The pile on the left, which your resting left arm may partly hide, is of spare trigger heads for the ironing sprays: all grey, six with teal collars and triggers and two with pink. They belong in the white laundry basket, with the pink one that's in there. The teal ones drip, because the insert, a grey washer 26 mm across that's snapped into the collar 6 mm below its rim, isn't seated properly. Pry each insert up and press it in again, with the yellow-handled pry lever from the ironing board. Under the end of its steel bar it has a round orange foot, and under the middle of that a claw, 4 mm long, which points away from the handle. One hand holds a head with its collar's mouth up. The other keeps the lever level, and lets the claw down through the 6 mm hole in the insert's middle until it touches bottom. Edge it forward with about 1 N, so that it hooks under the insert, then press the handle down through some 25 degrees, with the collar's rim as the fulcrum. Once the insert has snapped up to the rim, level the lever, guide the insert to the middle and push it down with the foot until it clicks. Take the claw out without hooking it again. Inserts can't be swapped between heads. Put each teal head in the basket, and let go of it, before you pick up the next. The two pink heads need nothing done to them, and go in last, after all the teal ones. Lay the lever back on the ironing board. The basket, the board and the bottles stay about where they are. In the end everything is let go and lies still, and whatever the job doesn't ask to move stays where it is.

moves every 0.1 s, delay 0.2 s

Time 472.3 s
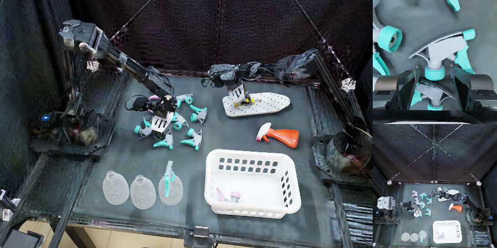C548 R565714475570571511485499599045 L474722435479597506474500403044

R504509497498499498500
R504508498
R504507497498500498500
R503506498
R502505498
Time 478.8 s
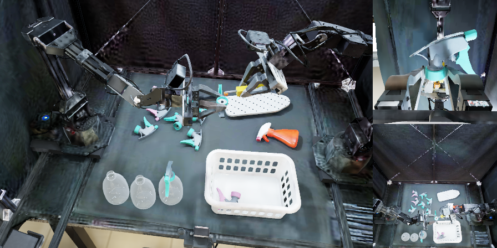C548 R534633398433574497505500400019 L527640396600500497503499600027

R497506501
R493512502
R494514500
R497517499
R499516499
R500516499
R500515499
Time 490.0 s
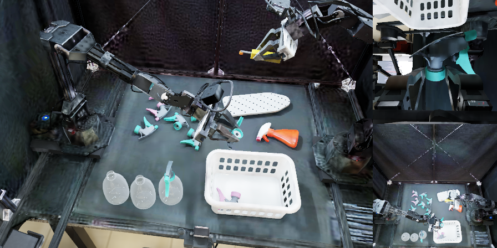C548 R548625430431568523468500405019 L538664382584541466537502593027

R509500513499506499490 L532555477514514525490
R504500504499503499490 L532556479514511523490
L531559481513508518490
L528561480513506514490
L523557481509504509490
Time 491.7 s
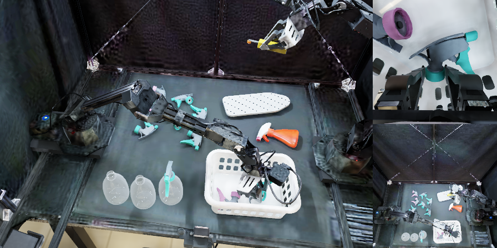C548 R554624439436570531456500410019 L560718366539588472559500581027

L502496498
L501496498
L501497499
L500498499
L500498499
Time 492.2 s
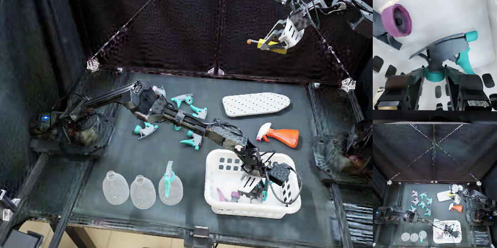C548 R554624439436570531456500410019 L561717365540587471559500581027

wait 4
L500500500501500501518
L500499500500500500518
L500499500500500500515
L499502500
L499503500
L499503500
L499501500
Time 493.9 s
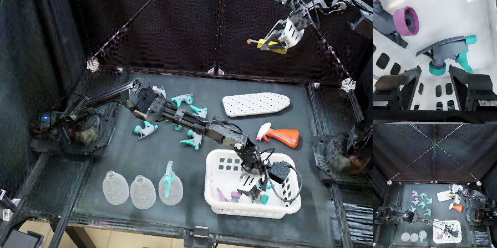C548 R554624439436570531456500410019 L558713366537588472555504584042

L476437530492471509500
L474455539491463513500
L474480546492458516500
L476493548493457516500
L476500547495456515500
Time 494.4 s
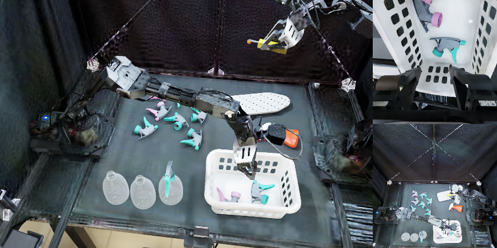C548 R554624439436570531456500410019 L546689375533591476507523597042

L475503546495456515500
L474502545496455513500
L474503546497455513500
L475503546498454511500
L473505546499454511500
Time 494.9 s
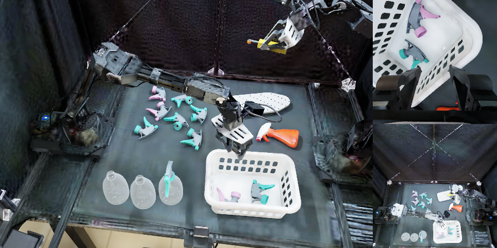C548 R554624439436570531456500410019 L535691391523596488438525575042

L474505546500454510500
L473505545500453510500
L473506545501453509500
L472506545502453508500
L472507545504453508500
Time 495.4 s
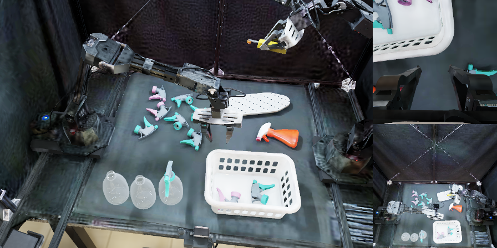C548 R554624439436570531456500410019 L524694407513599498402513512042

L471508544504453508500
L471514545506453508500
L469521545507454510500
L470530542507459512500
L471536539507464513500
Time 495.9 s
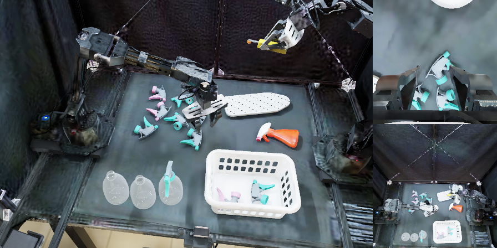C548 R554624439436570531456500410019 L514698422501600507415504448042

L476535530506475512500
L481529522505483510500
L487518514503491507500
L491511509502496505500
L492508508501498504500
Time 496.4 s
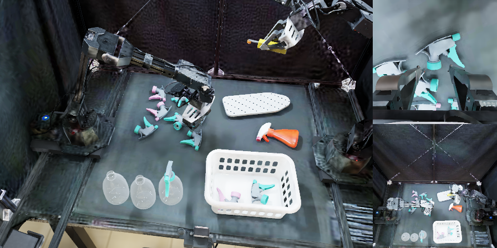C548 R554624439436570531456500410019 L507709433485598511444501417042

L493507507501499504500
L493507507501499504500
L493507507501498503500
L495505505
L497503503
L499502501
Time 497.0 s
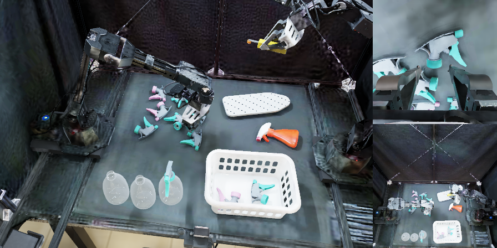C548 R554624439436570531456500410019 L505710435482598512445501416042

hold
hold
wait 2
L500503501
L499508500
L498518502500501500500
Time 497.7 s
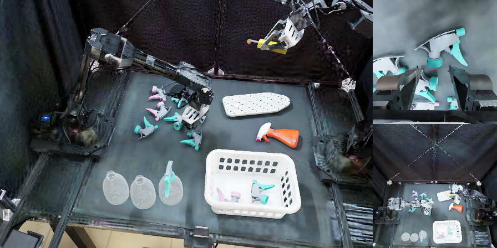C548 R554624439436570531456500410019 L505711435482598512446500416042

L496526503
L495526503
L495521503
L496514501
L498509500
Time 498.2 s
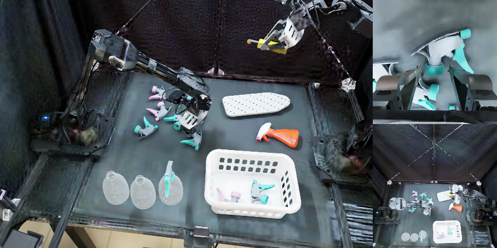C548 R554624439436570531456500410019 L503719436482598512445500416042

L499505500
L499503500
hold
hold
hold
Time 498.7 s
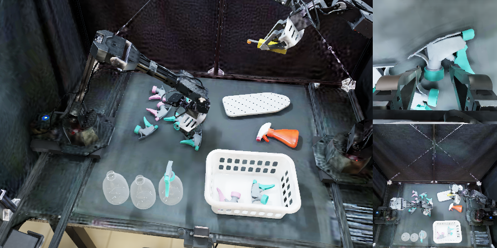C548 R554624439436570531456500410019 L503722436482598513445500417042

hold
L500500500500500500460
L500500500500500500460
L500500500500500500471
L500500500500500500474
L500500500500500500474
L500500500500500500474
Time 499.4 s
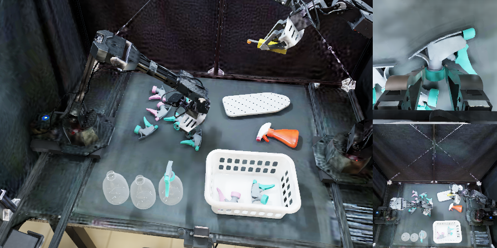C548 R554624439436570531456500410019 L503722436482598513445501417026

L500497500
L501494499
L504480497
L508466495
L517445489494511491490
L521431483489521484490
L521437479486531476490
L519449477486536471490
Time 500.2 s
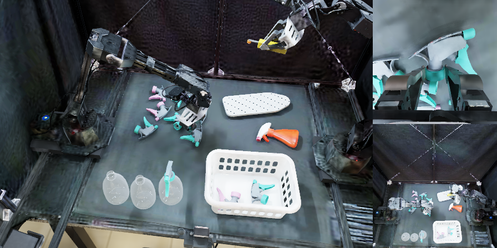C548 R554624439436570531456500410019 L504709434487599509436498423026

L516458478490538468490
L515461479494538467490
L515461480500537465490
L514462480503536464490
L514461479508535464490
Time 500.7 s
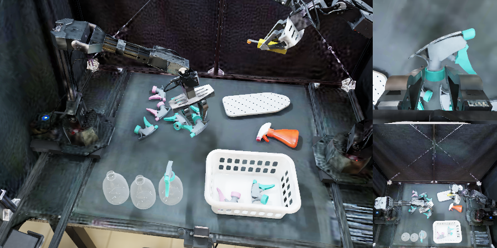C548 R554624439436570531456500410019 L510693425526596492408522466026

L514460478512533463490
L514460476516531463490
L515458474519529463490
R497501495500497500490 L514459474524527464490
R493502488500495500490 L513458475526524464490
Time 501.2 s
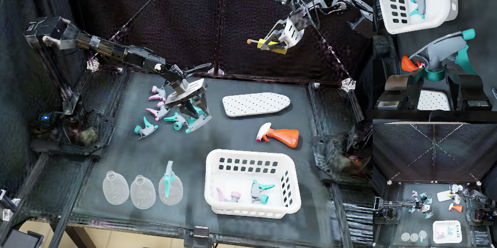C548 R554624439436570531456500410019 L515678418564574482429567520026

R483505471500488499490 L513458475529521465490
R474508456500481498490 L513457476531517465490
R466512442499475497490 L512457475534514466490
R463513436499473497490 L512456475537511467490
R463511434499475497490 L511456475537505470490
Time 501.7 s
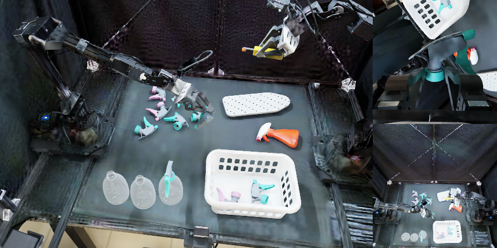C548 R546626427433571519473500404019 L521662408590539481486566574026

R464510436499477498490 L510458477536501472490
R474511448499484499490 L511462478535497476490
R484511461499490500490 L512461479534495478490
R492509476500495500490 L509468483525495484490
R496512484 L506475487516495489490
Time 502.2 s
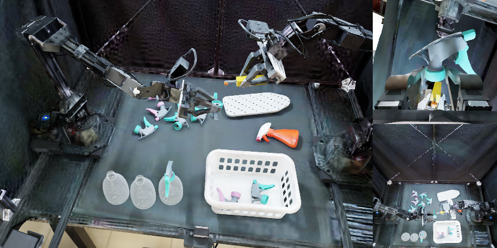C548 R534631404433574498502499400019 L524647400599512491506519598026

R499513491 L504484492508497494490
R499511494 L503489494503499496490
R500507497 L502492495
R500505497 L502492494
R501504496 L501492495
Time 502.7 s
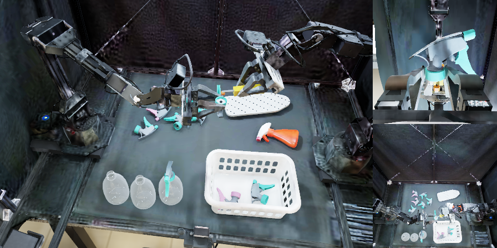C548 R532634399432574497504500400019 L526642398600502497503499600026

R501504497 L502492495
R501504497 L501494495
R500503498 L501497496
R500502499 L500498498
hold
